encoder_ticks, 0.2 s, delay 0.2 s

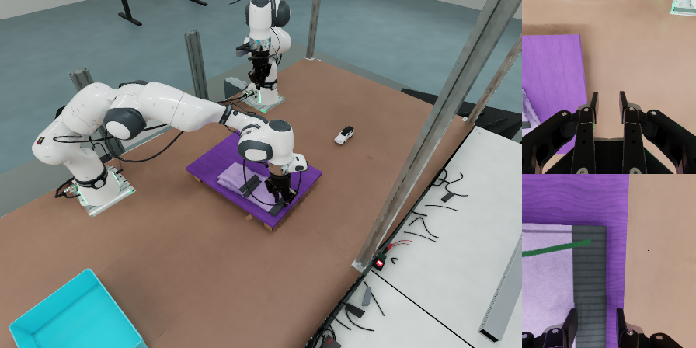R joints 35 50 2 -67 -8 122 -56, 637 -70 111, 10 0 -100, 99 10 10, 39. L joints -31 -38 -18 -148 -12 111 134, 220 243 313, 0 0 -100, -7 100 0, 30. Camera 1064 -630 1018, -47 49 -73, 72 69 0
2443,2621,2074,1284,1960,3436,1412,39,1696,1615,1848,364,1913,3315,3575,30

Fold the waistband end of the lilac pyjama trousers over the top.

2441,2645,2077,1305,1963,3443,1404,22,1696,1615,1848,364,1913,3315,3575,30
